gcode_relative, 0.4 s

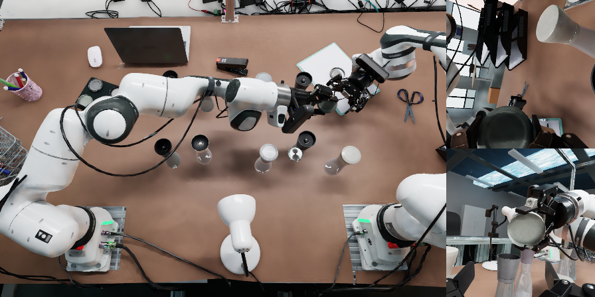R 398 -362 201, -69 70 19, 72 68 10, 89. L 366 -315 249, 4 -93 -37, -24 35 -90, 64. Camera -44 18 1044, 32 2 -95, -1 -100 -2

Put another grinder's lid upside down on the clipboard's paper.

T1 G91 G1 X-5.5 Y6.3 Z5.7 A2.0 B1.7 C-0.1 S88.7
T2 G91 G1 X1.3 Y-1.0 Z-0.3 A-0.9 B-3.4 C-2.1 S24.2
